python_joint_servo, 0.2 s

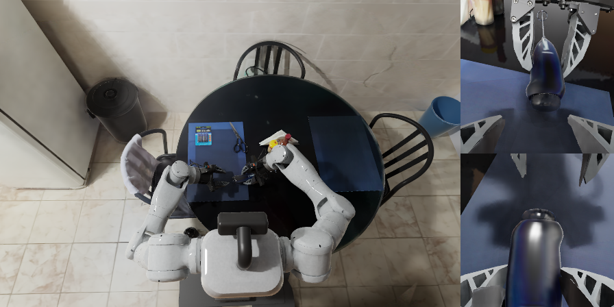R joints -49 -52 35 -80 7 5 69, 406 -63 39, -10 64 -76, 97 23 6, 42. L joints 79 -60 -68 -94 -3 24 -64, 398 36 63, 16 -81 -57, -97 -24 8, 51. Camera -102 48 1272, 46 -3 -89, -2 -100 2
right.servo_j([-0.861, -0.903, 0.615, -1.396, 0.118, 0.087, 1.207])
right.gripper.move(0.042)
left.servo_j([1.375, -1.039, -1.193, -1.633, -0.047, 0.411, -1.114])
left.gripper.move(0.051)

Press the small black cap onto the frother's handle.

right.servo_j([-0.836, -0.911, 0.591, -1.387, 0.128, 0.093, 1.197])
right.gripper.move(0.000)
left.servo_j([1.372, -1.045, -1.188, -1.626, -0.043, 0.406, -1.109])
left.gripper.move(0.050)
